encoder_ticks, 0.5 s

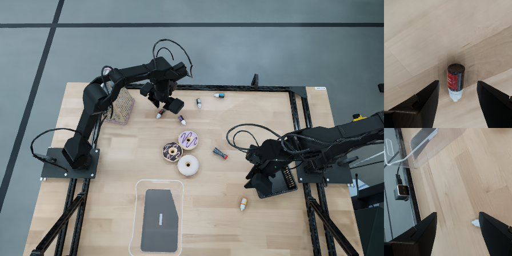R joints 14 64 49 -36 -11 45, -103 -166 185, -34 56 -75, 78 -28 -56, 40. L joints 42 129 100 -71 4 -18, 243 155 39, -15 10 -98, -52 -85 0, 34. Camera -295 20 1034, 41 0 -91, 1 -100 0
2212,2776,2611,1643,1918,2556,40,2521,3510,3191,1235,2088,1846,34

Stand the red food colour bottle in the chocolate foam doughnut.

2212,2776,2611,1643,1918,2556,40,2520,3519,3143,1292,2089,1844,2
